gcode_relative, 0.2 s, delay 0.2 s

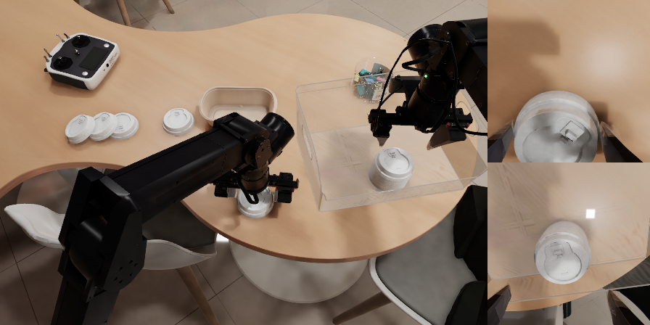R 427 -280 129, 4 0 -100, -7 -100 0, 87. L 378 13 19, 15 -2 -99, -12 -99 0, 81. Camera 2 2 699, 56 4 -83, 1 -100 -5

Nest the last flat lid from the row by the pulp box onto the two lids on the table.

T1 G91 G1 X0.0 Y0.0 Z0.0 A0.0 B0.0 C0.0 S87.8
T2 G91 G1 X-0.1 Y0.5 Z9.5 A0.0 B0.0 C0.0 S87.8
